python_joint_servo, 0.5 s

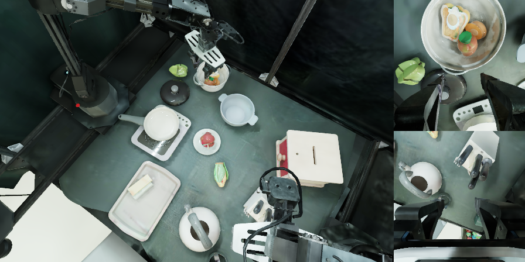R joints 17 -10 13 0 86 83, -93 -177 226, 1 -1 -100, 42 -91 1, 47. L joints 46 11 13 0 66 -26, 272 204 104, -1 -1 -100, -32 -95 1, 46. Camera -115 -31 730, 29 19 -94, 55 -83 0
right.servo_j([0.290, -0.175, 0.232, -0.005, 1.505, 1.444])
right.gripper.move(0.047)
left.servo_j([0.811, 0.189, 0.227, 0.002, 1.149, -0.457])
left.gripper.move(0.046)

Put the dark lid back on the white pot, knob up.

right.gripper.move(0.046)
left.servo_j([0.797, -0.111, 0.620, 0.009, 1.042, -0.036])
left.gripper.move(0.048)
